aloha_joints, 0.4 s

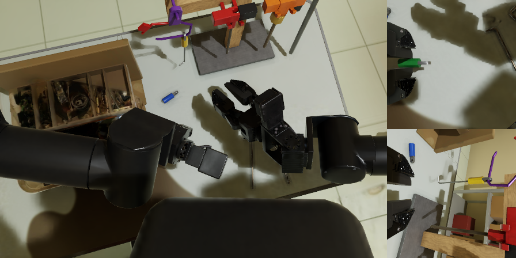R joints -40 -66 90 -131 -59 -5 -49, 402 -112 79, 84 32 -44, 35 -93 -2, 22. L joints -86 31 -111 -138 19 69 -34, 298 20 40, 13 -18 -97, -80 56 -21, 15. Camera 156 24 780, 23 -5 -97, -23 -97 0
[-1.509, 0.541, -1.937, -2.406, 0.338, 1.200, -0.594, 0.18, -0.699, -1.149, 1.570, -2.282, -1.033, -0.090, -0.862, 0.27]

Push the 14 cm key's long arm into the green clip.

[-1.542, 0.670, -1.987, -2.501, 0.249, 1.094, -0.498, 0.00, -0.744, -1.160, 1.541, -2.372, -1.214, 0.021, -0.954, 0.28]
